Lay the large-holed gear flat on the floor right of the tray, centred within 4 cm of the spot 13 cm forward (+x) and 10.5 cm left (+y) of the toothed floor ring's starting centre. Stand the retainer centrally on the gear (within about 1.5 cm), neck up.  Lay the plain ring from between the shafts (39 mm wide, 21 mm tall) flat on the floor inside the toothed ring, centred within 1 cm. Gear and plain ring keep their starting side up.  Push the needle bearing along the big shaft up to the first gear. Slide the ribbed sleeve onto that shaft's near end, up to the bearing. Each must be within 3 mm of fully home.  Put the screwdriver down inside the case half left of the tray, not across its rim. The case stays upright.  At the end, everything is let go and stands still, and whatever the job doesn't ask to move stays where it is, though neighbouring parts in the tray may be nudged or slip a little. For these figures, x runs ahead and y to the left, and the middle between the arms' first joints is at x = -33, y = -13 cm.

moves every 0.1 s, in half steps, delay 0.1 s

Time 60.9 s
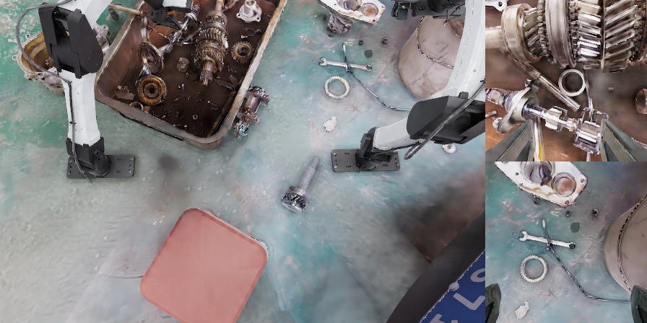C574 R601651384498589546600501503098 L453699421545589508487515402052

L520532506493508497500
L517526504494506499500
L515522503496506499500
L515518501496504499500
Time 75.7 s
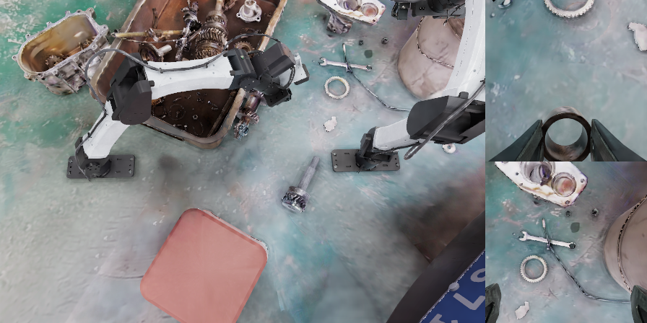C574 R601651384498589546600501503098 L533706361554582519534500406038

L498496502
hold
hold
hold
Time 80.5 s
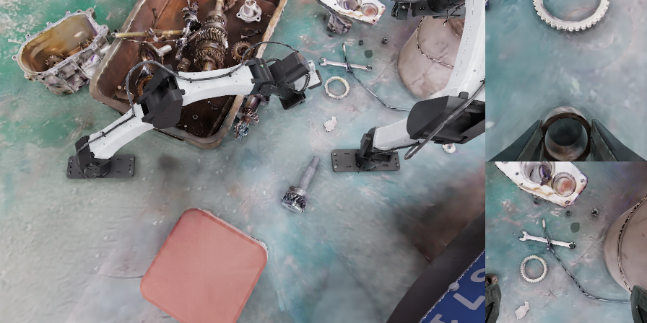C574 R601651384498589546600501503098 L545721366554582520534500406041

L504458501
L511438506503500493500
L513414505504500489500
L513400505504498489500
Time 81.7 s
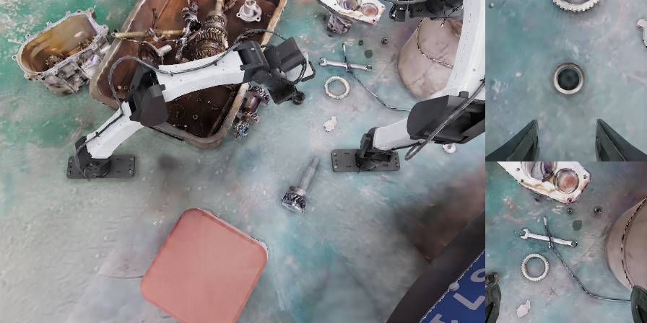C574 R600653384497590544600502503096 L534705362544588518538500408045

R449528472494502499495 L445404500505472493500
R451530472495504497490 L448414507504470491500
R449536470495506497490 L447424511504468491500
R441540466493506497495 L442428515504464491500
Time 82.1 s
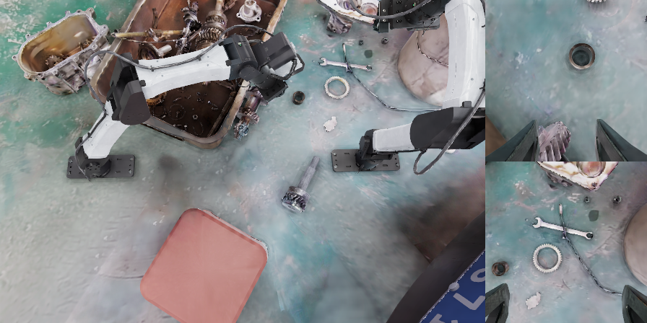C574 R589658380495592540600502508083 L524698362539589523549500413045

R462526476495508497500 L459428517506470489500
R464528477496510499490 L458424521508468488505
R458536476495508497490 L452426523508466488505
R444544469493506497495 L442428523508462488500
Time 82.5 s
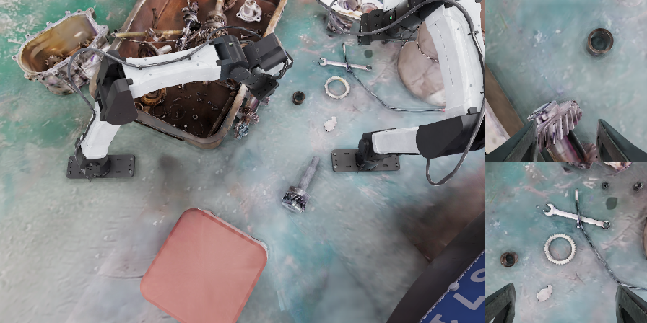C574 R580664375496594535600501509074 L517697362534590528560501420048

R463530479498508498500 L454430522508470488500
R467534481500510498495 L453428527508468488500
R463542479500510498495 L445432530506464490500
R453552471496508499500 L433434531506460490500
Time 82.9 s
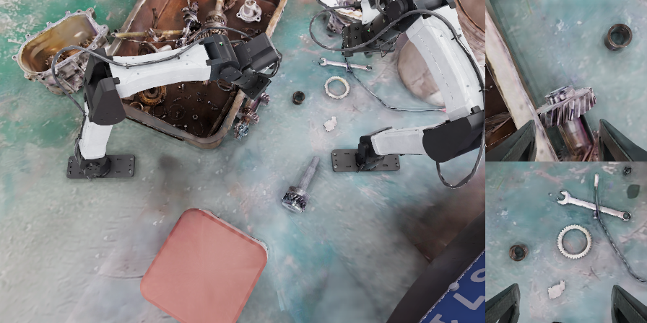C574 R571671371496595531599501511068 L509694363530590532570502429049

R469538480498508498500 L449434529508468488500
R470540482500510498495 L447438528508468488505
R463548481500508498495 L441444529506464490505
R456560475497506497500 L431450529507460492500
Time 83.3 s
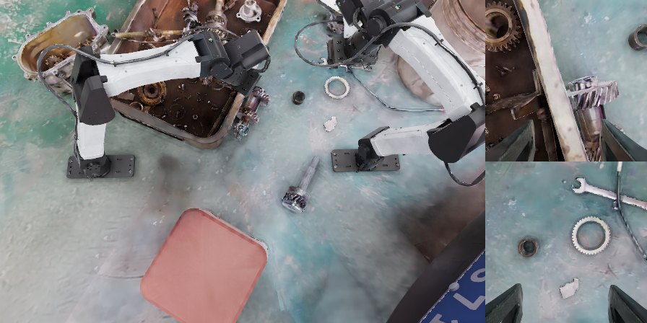C574 R563679368496596529599501511064 L501692365524590536580503439053

R471544482497508497500 L447448528508468490500
R470548484495508497495 L445458528508468490500
R462554484497506497495 L437468528508464490500
R454566475495504495500 L427476530508460490500
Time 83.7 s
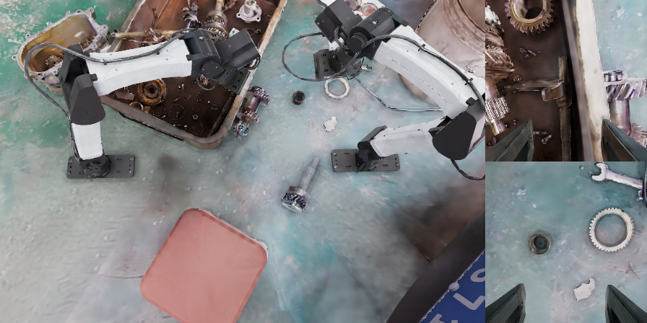C574 R556686364495596527599502511060 L492693366517591538587504451054

R471550482495506495500 L449466528510468490500
R479542486497508495500 L449468529510468488500
R479536490499506496500 L447472528510468488500
R477540489497504497500 L441476529508466490500
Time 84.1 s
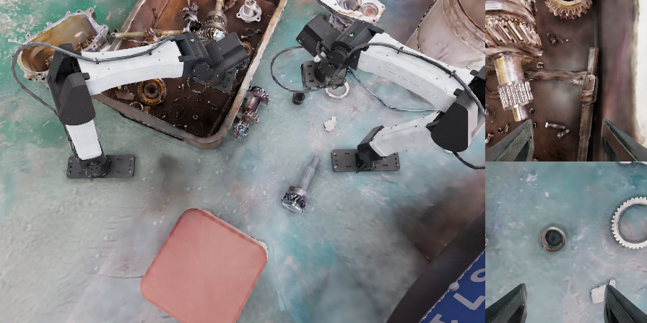C574 R549693361496597524599502512059 L483697368511591540593505464054

R483536489497504495500 L451474529508470490500
R492526491499504494500 L469466525510478490500
R499516494 L474464522510480490500
R502510500 L476464522512482489500
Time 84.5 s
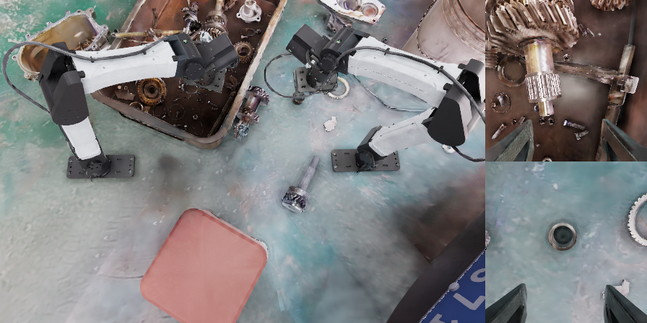C574 R546697360497597522599501511059 L476700370505591540597506475054

R502510502 L476464522512482489500
R504510501 L476464522510484490500
R504510501 L480462523510484490500
R504508499 L480462523510486490500
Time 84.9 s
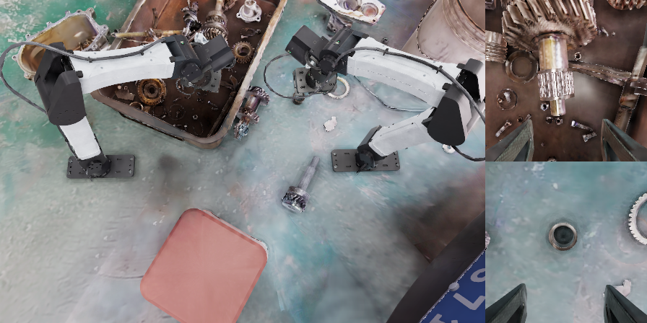C574 R546698359497597522599501510059 L473701370503591541598506481054

R502504502 L482464520510486490500
L484462520510486490500
L490460519512488489500
L494456518512492489500
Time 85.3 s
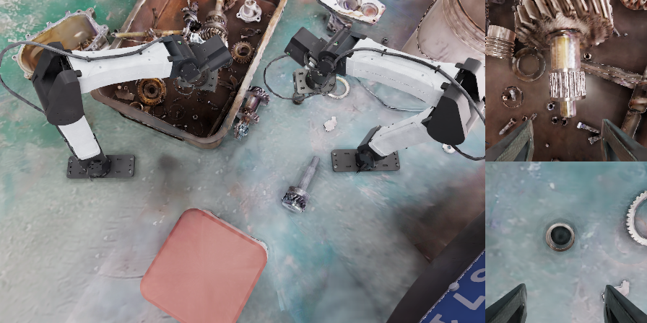C574 R546699360499597523600499510059 L470702371501592540599505484054

L496456517512492491500
L496456517510494492500
L496456517510494492500
L498462517509494492500
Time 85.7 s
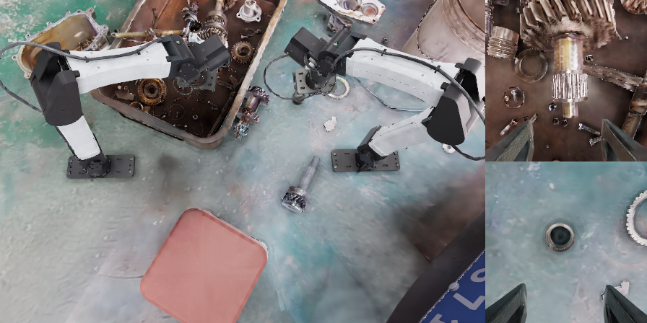C574 R547699360499597523600499510059 L470701371502591542599504486054

L501472512507496494500
L504484507
L505490505
L507492503
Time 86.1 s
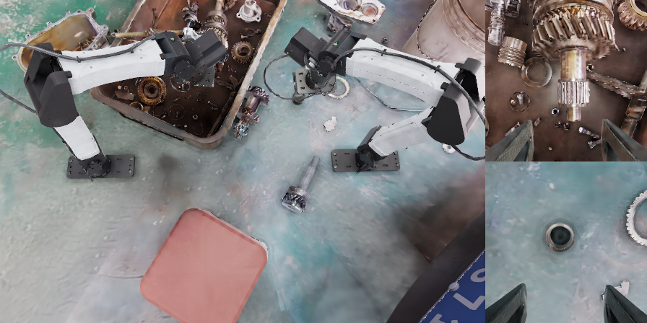C574 R547699360499597523600499510059 L469698373503589545599503488054

L504494501
hold
hold
hold
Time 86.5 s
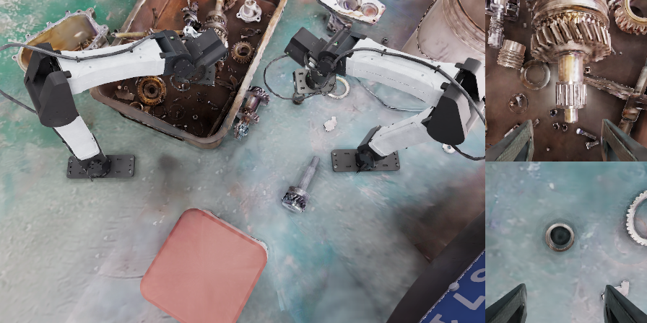C574 R547699360499597523600499510059 L470697373504589545599502488054

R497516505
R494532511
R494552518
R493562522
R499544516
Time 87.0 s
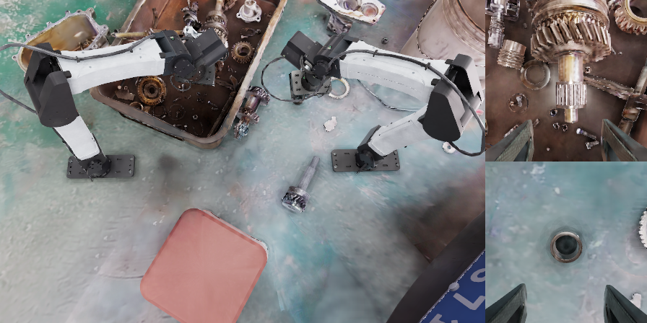C574 R544705362497597524600500510059 L470697373504589545599502488054

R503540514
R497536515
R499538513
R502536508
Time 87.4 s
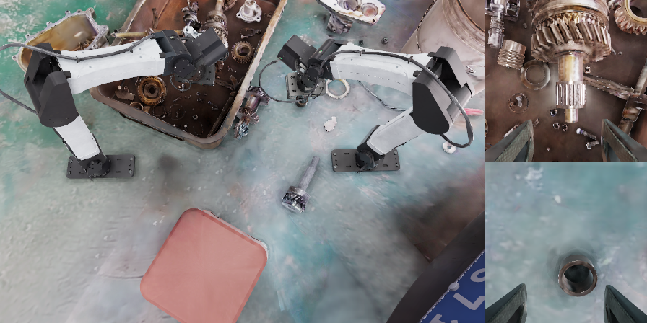C574 R543712365498597524600500509059 L470697373504589545599502488054

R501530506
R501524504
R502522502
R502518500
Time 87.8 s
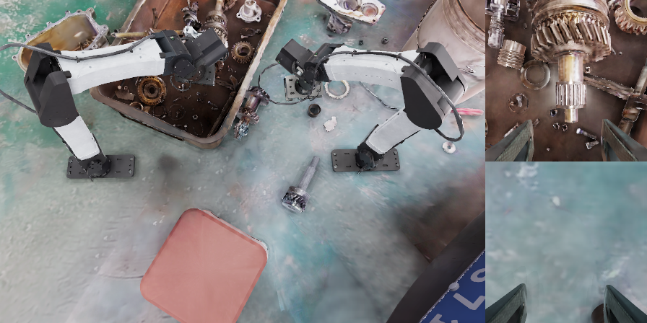C574 R543717366499597524600499509059 L470697373504589545599502488054

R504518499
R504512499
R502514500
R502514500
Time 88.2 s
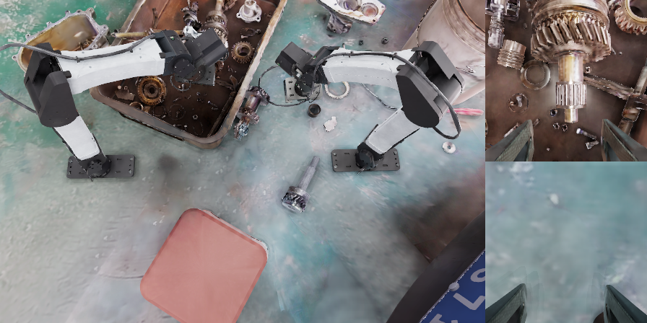C574 R543720366499597524600499510059 L470697373504589545599502488054

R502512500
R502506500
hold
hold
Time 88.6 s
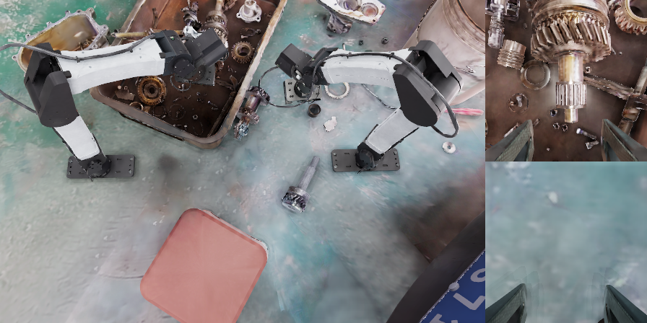C574 R543721366499597524600499510059 L470697373504589545599502488054

hold
R502482498
R503462493
R512444481
R510424479506500509500
R513426475509500512500
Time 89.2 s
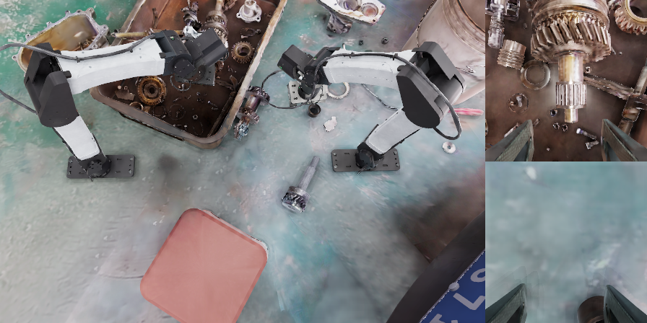C574 R547719362503598519599495510059 L470697373504589545599502488054

R516442472509500512500
R521462467504500507500
R523476464
R513486475
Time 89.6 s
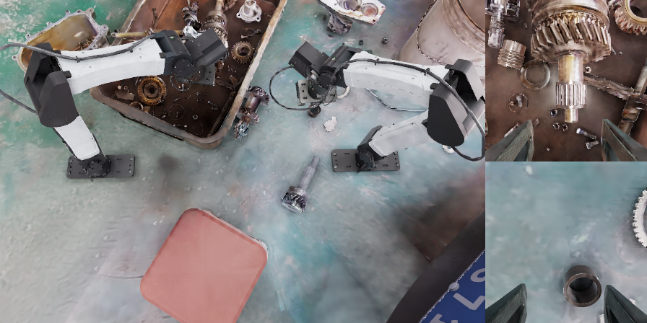C574 R551711358500597522599498510059 L470697373504589545599502488054

R508486480
R510486479
R511486477
R510486479
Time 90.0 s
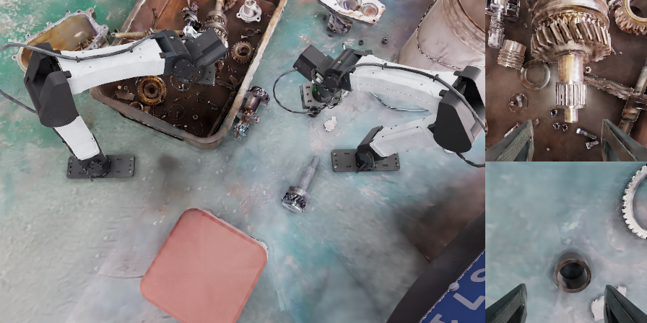C574 R554710356500598522599498510059 L470697373504589545599502488054

R508486480
R510486479
R510486479
R505490485
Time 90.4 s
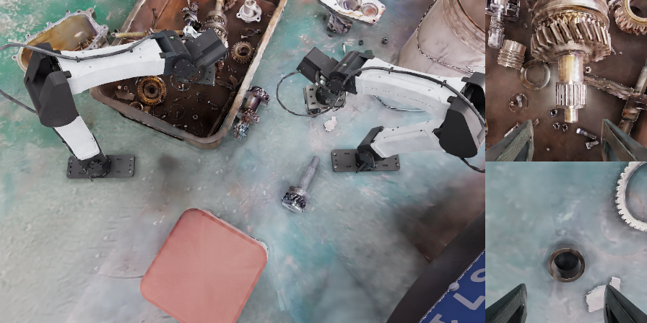C574 R556709353500598522599498510059 L470697373504589545599502488054

R502492489
R500494492
R500492492
R500492492
R500492492
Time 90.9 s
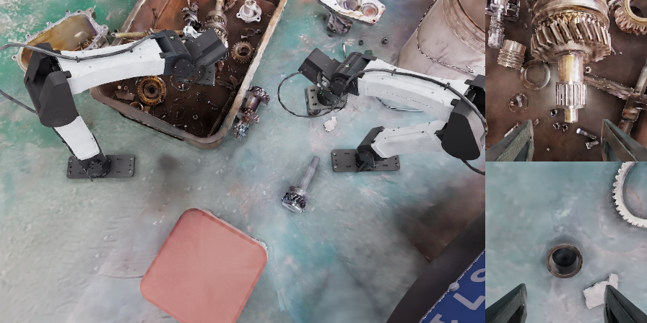C574 R556708353500598522599498510059 L470697373504589545599502488054

R499494494
R499498496
hold
hold
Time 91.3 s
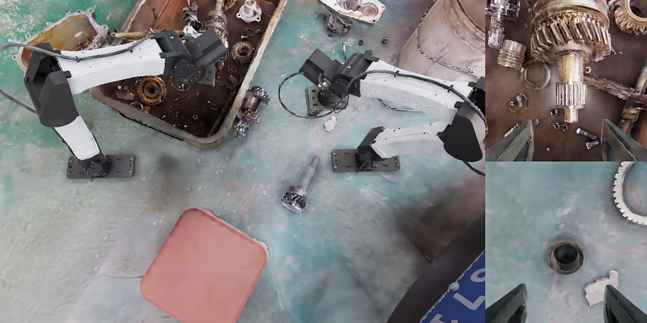C574 R556708352499597523600499510059 L470697373504589545599502488054

hold
hold
R500518508
R497536515
R497532515
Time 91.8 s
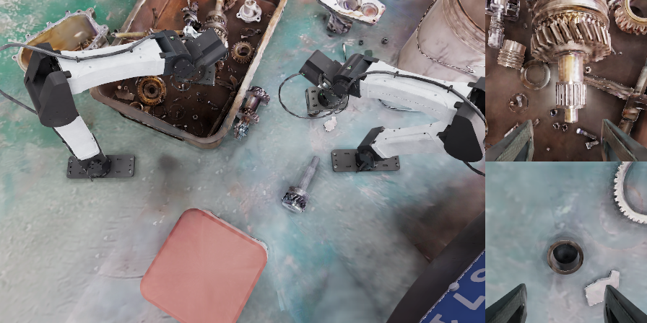C574 R556709352498597523600500510059 L470697373504589545599502488054

R501534512
R501534514
R501536514
R504528511
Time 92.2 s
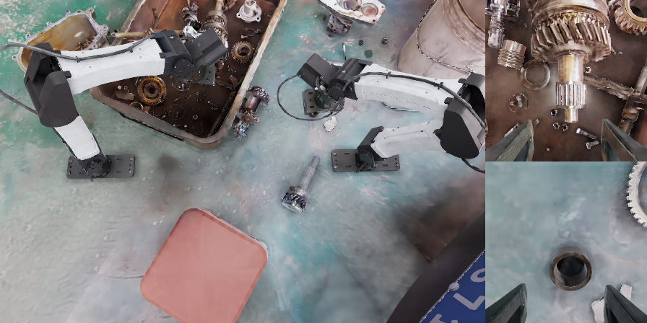C574 R555715354497597523600501510059 L470697373504589545599502488054

R504524509
R502524508
R503526505
R503520505
